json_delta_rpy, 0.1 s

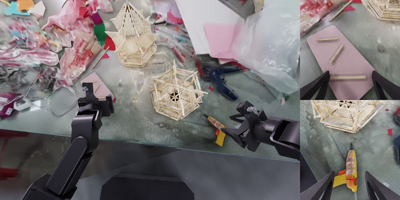R 445 -281 78, 36 45 -82, 78 -63 0, 53. L 545 190 23, 78 10 -61, 11 -99 -1, 72. Camera 330 -40 551, 37 5 -93, 6 -100 -3

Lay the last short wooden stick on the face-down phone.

{"right": {"grip": 0.55}, "left": {"grip": 0.73}}
